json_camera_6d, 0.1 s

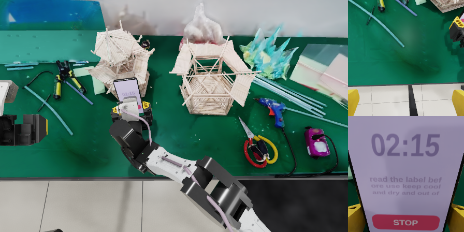R -146 -33 832, -15 -74 65, 99 -15 5, 76. L -359 23 553, 2 -3 100, 100 2 -2, 93. Camera 813, 0 -43 -90
{"right": {"position": [-0.146, -0.033, 0.832], "rotation": [-0.062, -0.652, -0.756, 0.987, -0.150, 0.049], "gripper": 0.076}, "left": {"position": [-0.359, 0.023, 0.553], "rotation": [0.018, -0.999, -0.029, 1.000, 0.018, -0.020], "gripper": 0.093}}

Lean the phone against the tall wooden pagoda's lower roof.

{"right": {"position": [-0.148, -0.033, 0.839], "rotation": [-0.061, -0.653, -0.755, 0.987, -0.153, 0.052], "gripper": 0.035}, "left": {"position": [-0.359, 0.023, 0.553], "rotation": [0.018, -0.999, -0.030, 1.000, 0.019, -0.020], "gripper": 0.094}}
